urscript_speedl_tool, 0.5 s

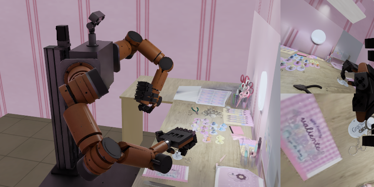R 201 826 1366, 6 98 18, -98 9 -16, 21, tips -95 -79 144, -92 -108 144, -58 -112 140, -37 -90 43, -19 -109 34. L 86 639 1604, 73 9 -67, -20 -92 -35, 25, tips -97 81 143, -87 103 145, -62 117 141, -37 91 42, -18 109 34. Base. Camera 856, 0 34 94, 100 0 0

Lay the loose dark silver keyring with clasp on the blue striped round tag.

speedl(in_tool([0.007, -0.001, 0.007, -0.01, 0.00, 0.04]), a=5) # right
rq_move(222) # right
set_thumb([0.000, 0.000, 0.000]) # right
set_index([0.000, 0.000, 0.000]) # right
set_middle([0.000, 0.000, 0.000]) # right
set_ring([0.000, 0.000, 0.000]) # right
set_little([0.000, 0.000, 0.000]) # right
speedl(in_tool([0.000, 0.000, 0.000, 0.00, 0.00, 0.00]), a=5) # left
rq_move(215) # left
set_thumb([0.000, 0.000, 0.000]) # left
set_index([0.000, 0.000, 0.000]) # left
set_middle([0.000, 0.000, 0.000]) # left
set_ring([0.000, 0.000, 0.000]) # left
set_little([0.000, 0.000, 0.000]) # left
set_base([0.000, 0.000, 0.000])
